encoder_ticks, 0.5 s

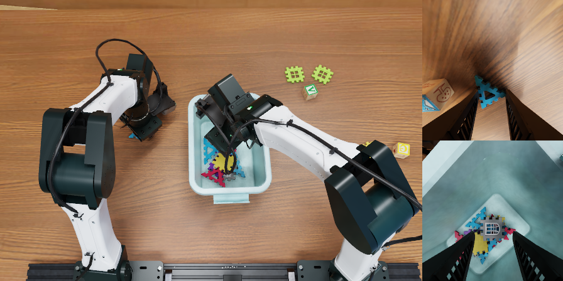R joints 38 108 73 -36 -4 -10, 328 11 76, 22 25 -94, 74 -67 0, 59. L joints -6 119 76 -49 -3 41, 362 219 15, -1 5 -100, -73 -69 -3, 42. Camera 13 33 896, 34 1 -94, 0 -100 -1
2476,3277,2880,1642,2003,1934,59,1984,3402,2918,1496,2010,2509,42

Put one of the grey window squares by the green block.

2480,3310,2866,1677,1999,1935,60,1984,3402,2917,1496,2010,2509,57
